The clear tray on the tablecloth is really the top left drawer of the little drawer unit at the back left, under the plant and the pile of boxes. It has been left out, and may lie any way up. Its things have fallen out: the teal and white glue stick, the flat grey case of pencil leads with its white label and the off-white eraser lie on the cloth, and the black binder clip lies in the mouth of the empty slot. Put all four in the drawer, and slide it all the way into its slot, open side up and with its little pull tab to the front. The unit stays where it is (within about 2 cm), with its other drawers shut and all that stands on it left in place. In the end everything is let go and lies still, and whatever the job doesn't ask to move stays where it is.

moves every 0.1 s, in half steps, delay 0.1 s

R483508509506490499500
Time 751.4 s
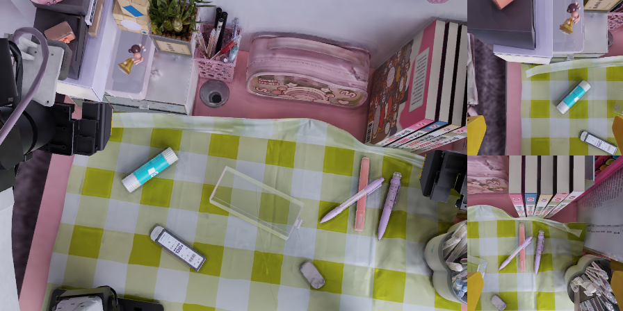C577 R580664284506588546599502484094 L444664305508589545599498487094

R466514517512480498500
R442526517514470498500
R425530512514464500500
R430526505512468502500
R430530503510468502500
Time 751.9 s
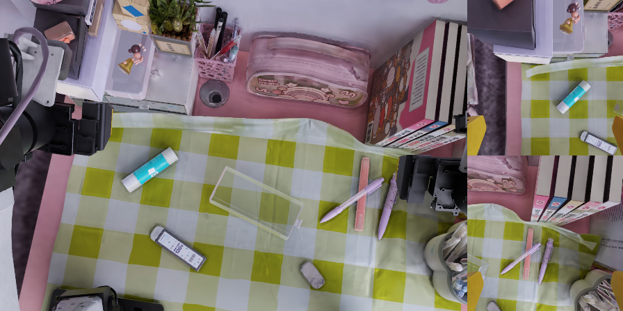C577 R572669287501585552600500498094 L444664305508589545599498487094

R426534505510466502500
R432532503509468503500
R432532503509468505500
R426534503509466505500
R431530501509470505500
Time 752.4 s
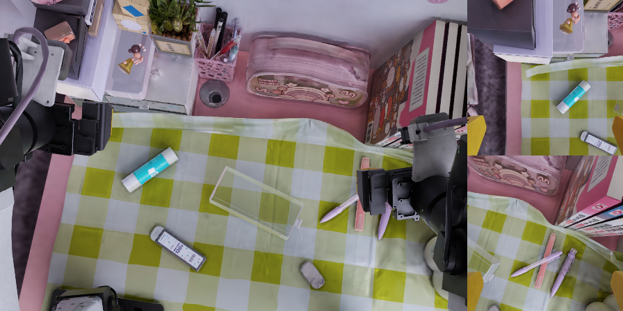C577 R560677288490582556598499518094 L444664305508589545599498487094

R429532501509468503500
R425534502510466502500
R431530501509468503500
R431534499507468503500
R427534499509466505500
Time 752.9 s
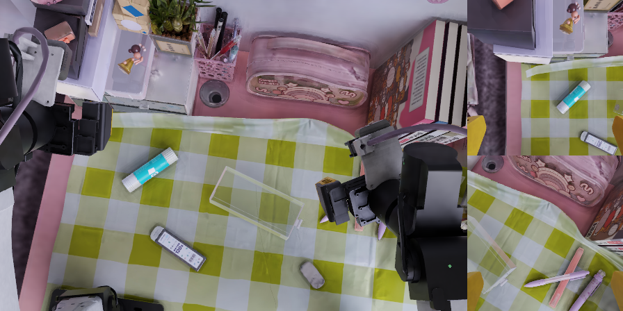C577 R546685289478579557592498539094 L444664305508589545599498487094

R433530496507468505500
R431532497507466503500
R425534500509464503500
R431534497507468503500
R430542495505466503500
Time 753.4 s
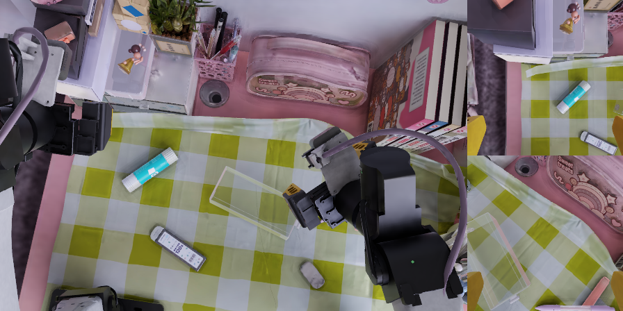C577 R533692290466576556582495557094 L444664305508589545599498487094

R425544498507464503500
R431540497504468501500
R430544493502466502500
R426542495504464501500
R434540492504466501500
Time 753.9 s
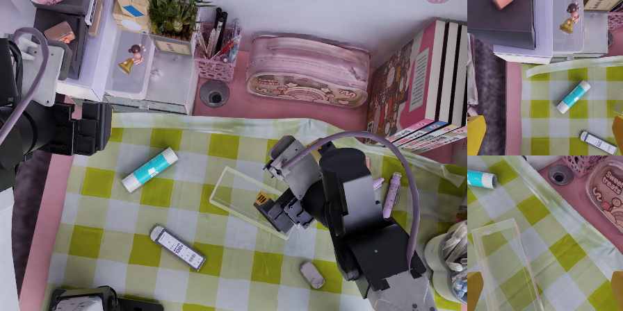C577 R520700291455573552569491572094 L444664305508589545599498487094

R437544487502468502500
R444538489502470502500
R446536490500472502500
R454532489498476500500
R466520489498482502500
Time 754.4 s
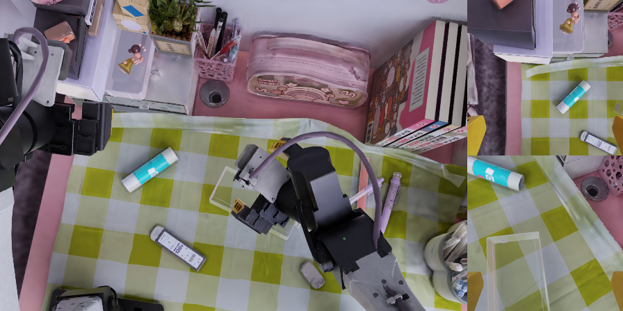C577 R510708291447572545555488583094 L444664305508589545599498487094

R474518488498486502500
R478518489498488502500
R478522487494488501500
R480522487494490501500
R480518489494490501500
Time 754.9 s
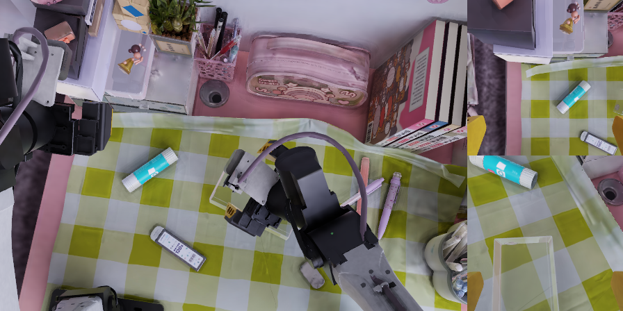C577 R506712290445573541549489586094 L444664305508589545599498487094

R480516489496490503500
R480516491496490503500
R482510491496492503500
R487508492496494503500
R487504494498494502500
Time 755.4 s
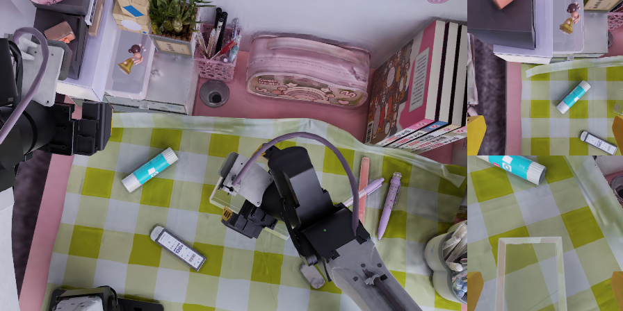C577 R505715289445574538546490588094 L444664305508589545599498487094

R489502494499494504500
R489502494499494504500
R489502494499496504500
R491502495
R495502495
hold
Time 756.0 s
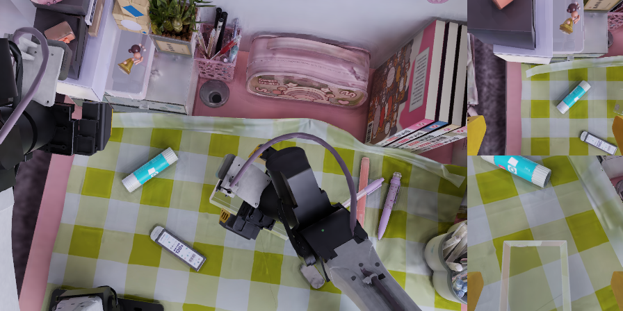C577 R503715288443574536545490589094 L444664305508589545599498487094

hold
hold
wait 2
R498518498493500495500
R497538494487500492500
R497554496482500491500
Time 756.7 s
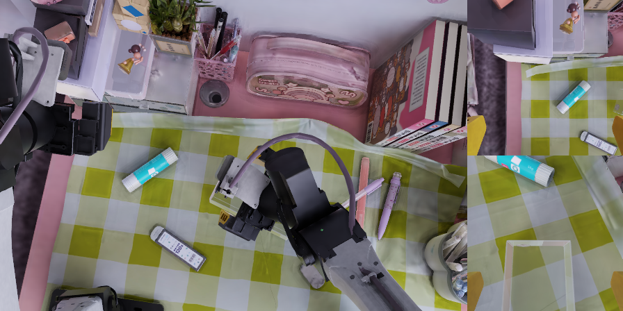C577 R503717288443575534544492590094 L444664305508589545599498487094

R498554498482500489500
R498548502484502490500
R497538507487502492500
R496516513493502497500
R495496517
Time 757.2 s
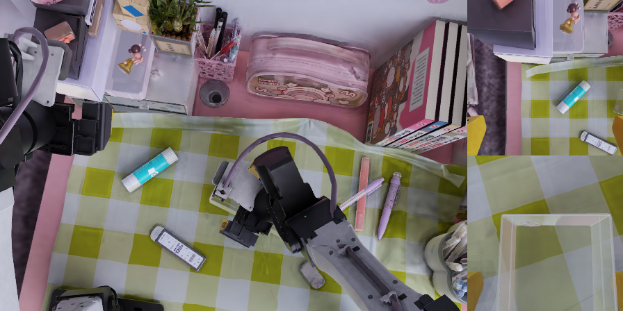C577 R503730285449583523542501591094 L444664305508589545599498487094

R493482519
R491480522
R491480520
R493482519
R496486513502502502468
